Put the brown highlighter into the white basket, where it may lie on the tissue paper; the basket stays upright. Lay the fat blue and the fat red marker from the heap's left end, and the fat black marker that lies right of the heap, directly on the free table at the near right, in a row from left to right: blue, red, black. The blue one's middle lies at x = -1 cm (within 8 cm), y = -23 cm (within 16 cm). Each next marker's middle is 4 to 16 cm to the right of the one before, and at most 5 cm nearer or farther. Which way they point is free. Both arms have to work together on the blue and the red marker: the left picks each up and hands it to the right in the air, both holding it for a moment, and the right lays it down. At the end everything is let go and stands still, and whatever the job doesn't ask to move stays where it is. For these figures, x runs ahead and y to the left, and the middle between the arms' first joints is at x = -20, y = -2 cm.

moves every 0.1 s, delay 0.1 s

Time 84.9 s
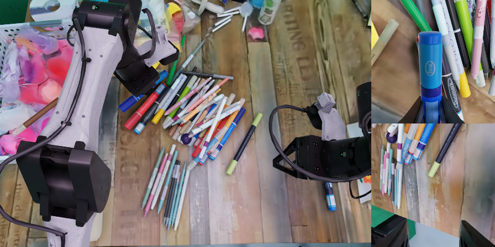C572 R543644280445583511583555499046 L479666324522597497567482428016

R425472526494509540506 L549443465479463464490
R430488515489507533505 L551441464479464466490
R438509502482506526500 L552441463479465468490
R456523494479504516500 L544446468483473474490
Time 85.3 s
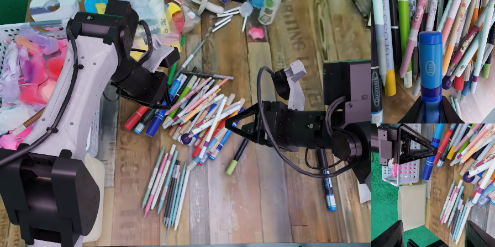C572 R519634294420556523558581506054 L491659311551585488577449463016

R471527492479504509500 L538451473487480479490
R486523492484503504500 L526460485493488485490
R495518493488502502500 L516468493497492490490
R500516494491501501500 L511473498501496493490
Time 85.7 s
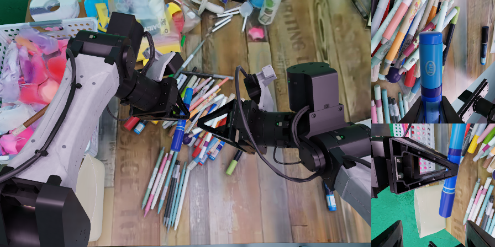C572 R509637294415550519550587494055 L500652304565575488574434487016

R500516495494500500500 L508475499502498494490
R500516495494500500500 L508474499504499494490
R500515495495500500500 L508474500504499494490
R500512495496500500500 L506477500504500495490
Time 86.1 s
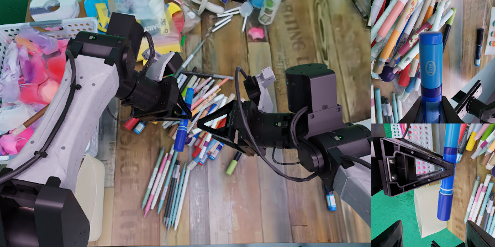C572 R509638293416550518550586491055 L501650303567573489572432490016

R500506497 L505485500503500497490
R499502498 L503494501
L501498501
hold
